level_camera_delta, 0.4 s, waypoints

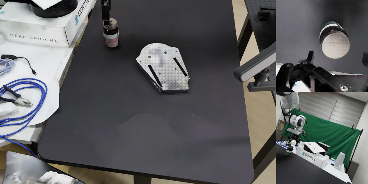R -121 679 920, -3 100 0, 3 1 -100, 84. Camera 818, 0 78 62, 100 0 0

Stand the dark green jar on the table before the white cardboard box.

R522465501499501496501
